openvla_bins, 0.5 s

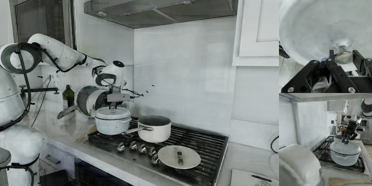R -182 98 1128, -18 77 62, -95 2 -31, 36. Camera 489, 0 -99 -17

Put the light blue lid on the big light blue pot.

128 129 128 129 128 128 0
